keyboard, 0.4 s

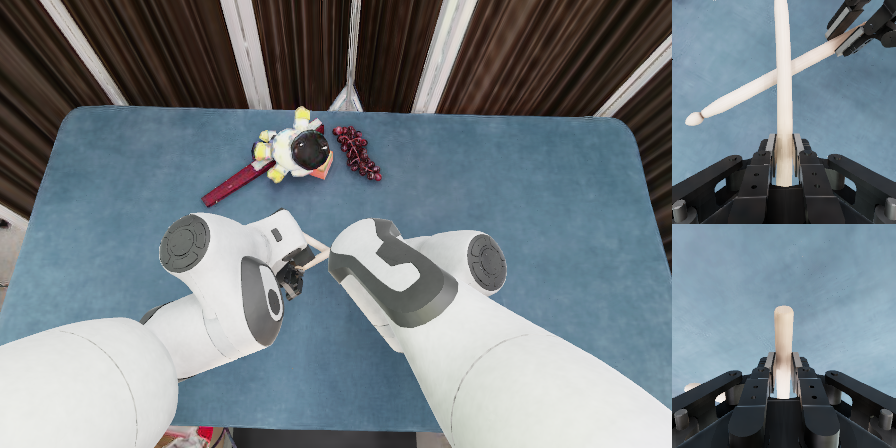R 70 775 221, -37 90 22, -52 0 -85, 14. L -65 759 218, 30 94 18, 51 0 -86, 14. Camera 870, 2 93 38, 100 -2 0

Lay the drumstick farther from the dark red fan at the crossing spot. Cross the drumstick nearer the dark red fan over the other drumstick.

R> x14 L> f2 x14
